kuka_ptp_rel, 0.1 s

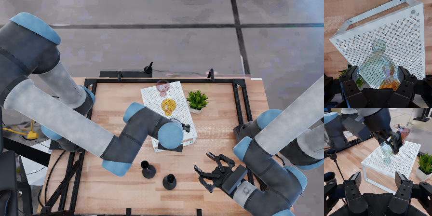R joints -149 -97 142 -139 -153 86, -161 -160 280, 64 62 -46, 70 -72 0, 61. L joints -195 -85 110 -106 -65 69, 9 -50 225, 45 -6 -89, 13 99 -1, 69. Camera -283 -15 1031, 42 2 -91, 1 -100 -1

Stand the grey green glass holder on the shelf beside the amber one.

R: GRIP(60.8)
L: PTP_REL {A1 0.03, A2 0.02, A3 -0.20, A4 0.43, A5 -0.12, A6 0.07}
L: GRIP(84.9)
